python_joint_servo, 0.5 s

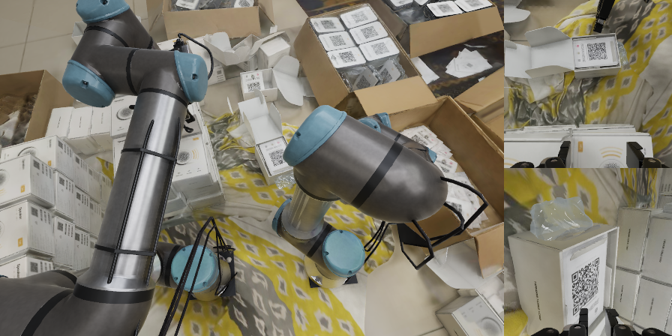R joints 46 -89 131 -91 -45 -66, 400 -139 126, 15 83 -53, -15 55 82, 20. L joints 76 -110 97 -84 -104 -113, 372 181 410, 4 -25 -97, -99 -15 0, 56. Camera -111 41 973, 46 -2 -89, -9 -100 -2
right.servo_j([0.804, -1.557, 2.294, -1.583, -0.784, -1.146])
right.gripper.move(0.020)
left.servo_j([1.331, -1.918, 1.701, -1.457, -1.810, -1.977])
left.gripper.move(0.056)

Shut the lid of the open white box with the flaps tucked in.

right.servo_j([0.788, -1.627, 2.213, -1.429, -0.796, -1.160])
